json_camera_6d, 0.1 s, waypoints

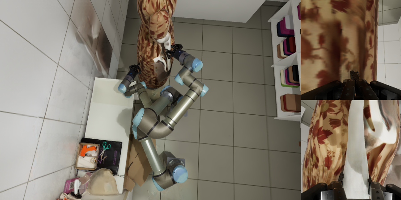R 134 -396 1165, -53 -59 61, -76 65 -4, 39. L -109 -337 1448, 44 -80 40, -89 -44 9, 1. Camera 1454, 0 -20 -98
{"right": {"position": [0.134, -0.396, 1.165], "rotation": [0.377, 0.482, 0.791, -0.757, 0.652, -0.037], "gripper": 0.039}, "left": {"position": [-0.109, -0.337, 1.448], "rotation": [-0.101, 0.399, 0.911, -0.894, -0.439, 0.093], "gripper": 0.001}}

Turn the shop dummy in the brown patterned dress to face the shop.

{"right": {"position": [0.142, -0.392, 1.166], "rotation": [0.381, 0.470, 0.796, -0.747, 0.664, -0.034], "gripper": 0.000}, "left": {"position": [-0.100, -0.334, 1.446], "rotation": [-0.101, 0.409, 0.907, -0.899, -0.429, 0.094], "gripper": 0.000}}
